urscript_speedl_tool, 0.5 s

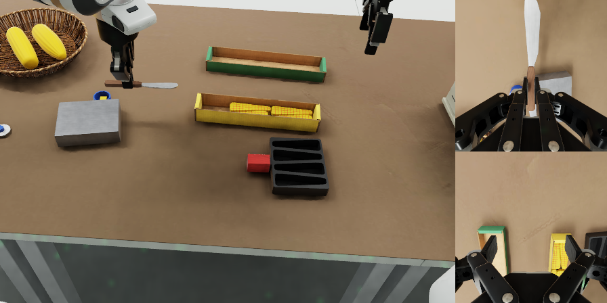R 318 546 807, 1 100 -1, -9 -1 -100, 87. L -186 621 742, 1 100 0, -1 0 -100, 12. Camera 721, 3 75 66, 100 -4 0

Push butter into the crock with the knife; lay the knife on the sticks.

speedl(in_tool([0.000, 0.000, 0.000, 0.00, 0.00, 0.00]), a=5) # right
rq_move(0) # right
speedl(in_tool([0.110, 0.001, 0.000, 0.01, -0.01, 0.05]), a=5) # left
rq_move(253) # left
